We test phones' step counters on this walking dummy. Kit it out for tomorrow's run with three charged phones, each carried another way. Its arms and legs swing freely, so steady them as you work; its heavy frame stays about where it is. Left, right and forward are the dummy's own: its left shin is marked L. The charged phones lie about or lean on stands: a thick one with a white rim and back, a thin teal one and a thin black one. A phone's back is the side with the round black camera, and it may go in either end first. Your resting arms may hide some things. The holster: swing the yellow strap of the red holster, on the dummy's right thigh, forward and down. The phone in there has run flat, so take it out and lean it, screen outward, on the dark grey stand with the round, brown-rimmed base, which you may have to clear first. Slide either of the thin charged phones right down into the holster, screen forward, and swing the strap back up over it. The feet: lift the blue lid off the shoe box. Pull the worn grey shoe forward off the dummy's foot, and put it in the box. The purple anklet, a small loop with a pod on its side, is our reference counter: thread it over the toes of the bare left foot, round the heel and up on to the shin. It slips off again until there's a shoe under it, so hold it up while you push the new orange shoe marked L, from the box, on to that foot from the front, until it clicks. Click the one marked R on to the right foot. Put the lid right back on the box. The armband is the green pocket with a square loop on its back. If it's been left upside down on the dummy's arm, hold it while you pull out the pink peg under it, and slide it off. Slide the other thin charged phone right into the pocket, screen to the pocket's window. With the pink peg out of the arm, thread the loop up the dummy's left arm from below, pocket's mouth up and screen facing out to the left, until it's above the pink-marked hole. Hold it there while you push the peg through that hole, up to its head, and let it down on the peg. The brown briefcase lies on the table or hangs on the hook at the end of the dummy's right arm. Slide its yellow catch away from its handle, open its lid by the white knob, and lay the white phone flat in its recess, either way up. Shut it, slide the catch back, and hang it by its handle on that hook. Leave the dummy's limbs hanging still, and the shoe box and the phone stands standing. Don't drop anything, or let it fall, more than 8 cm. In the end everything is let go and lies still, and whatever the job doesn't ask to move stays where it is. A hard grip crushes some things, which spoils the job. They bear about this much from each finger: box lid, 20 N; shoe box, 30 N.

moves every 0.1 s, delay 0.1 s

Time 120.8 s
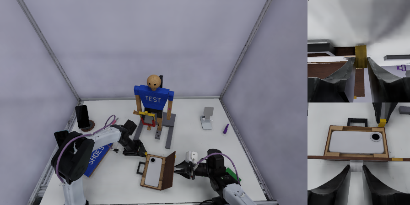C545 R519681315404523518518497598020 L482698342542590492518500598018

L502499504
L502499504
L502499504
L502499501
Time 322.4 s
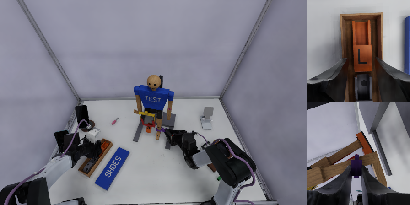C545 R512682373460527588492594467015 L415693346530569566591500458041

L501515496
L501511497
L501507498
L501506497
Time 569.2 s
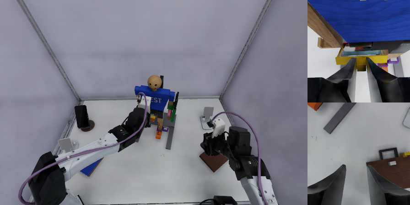C545 R555655338466558574591500541036 L487645373521532592597503477014

L501479505504500495500
L501479505504500495500
L501479505504500495500
L501479505504499495500
L501479505504499495522
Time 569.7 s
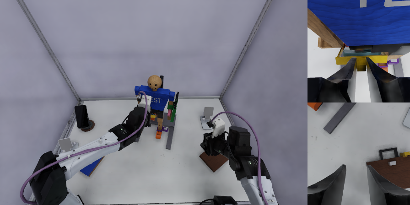C545 R555655338466558574591500541036 L487644373521532592597503477014

L501480504504499496522
L500486502503500497518
L498498500
L499499500
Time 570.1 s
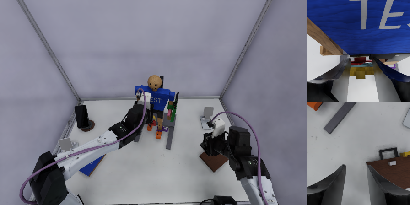C545 R555655338466558574591500541036 L488640374522529593597501477034

L498499500
L498499500
L498499500
L498499500
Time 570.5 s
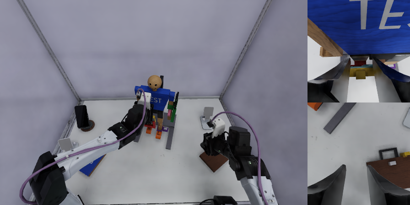C545 R555655338466558574591500541036 L488640374522529593597501477035

L498499500
L498499500
L498499500
hold
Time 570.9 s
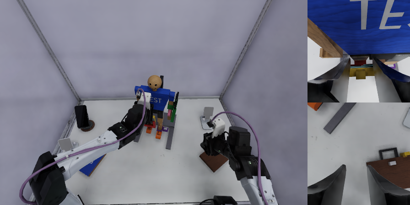C545 R555655338466558574591500541036 L488640375523529593597500476035

hold
hold
hold
L499502500
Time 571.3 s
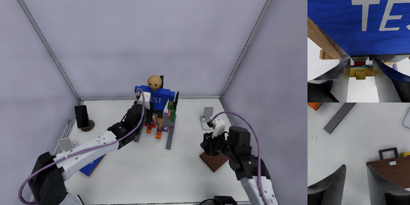C545 R555655338466558574591500541036 L488639375523528593597500476035

L499502500
L499502500
L499502500
L498504497500499500500
L497506494
L496507492
L496510490500499502500
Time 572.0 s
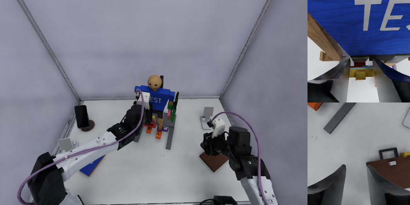C545 R555655338466558574591500541036 L487638374523525594597498476035

L497515488498499504500
L498521486497500505500
L500522487496501506500
L501521488495501506500
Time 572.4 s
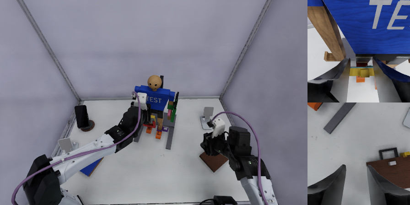C545 R555655338466558574591500541036 L485637374522521595598496479035

L503518490495502506500
L504518490495502506500
L504518490495502506500
L504519490495502506500
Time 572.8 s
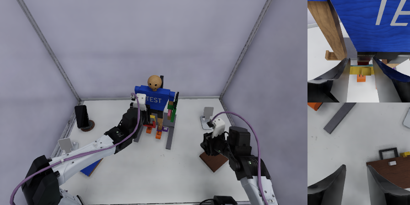C545 R555655338466558574591500541036 L485637373521520596598496479035

L503518491495502506500
L501516493495501506500
L498513496496500505500
L498509498497500504494
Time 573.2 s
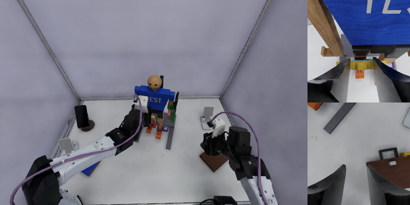C545 R555655338466558574591500541036 L486640371522523595597498478035

L499506500498500502494
L500503500499500501489
L500501501500500501489
L500500501500500500489
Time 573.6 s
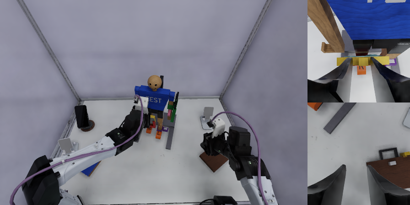C545 R555655338466558574591500541036 L485642371522526594597500478025

L501500501500500500489
L500499501500500500490
L500499502500500500492
L500499502500500500493
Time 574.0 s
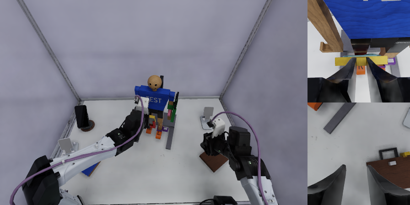C545 R555655338466558574591500541036 L486642370522526594597500477014

L500500502500500500495
L500499502500500500495
L500499502500500500504
hold
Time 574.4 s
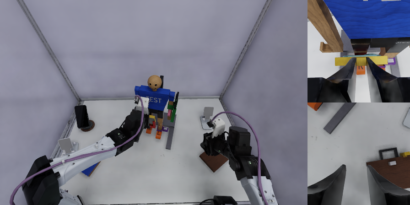C545 R555655338466558574591500541036 L486642370522526594597500477014

hold
hold
L501497505
L502495508
L502494511
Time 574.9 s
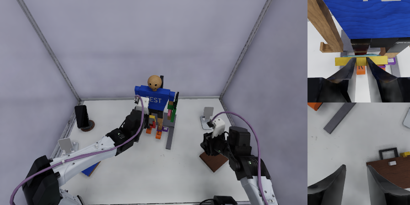C545 R555655338466558574591500541036 L486642370522527594597500477014

L503492511
L502491510
L502491508
L501491506
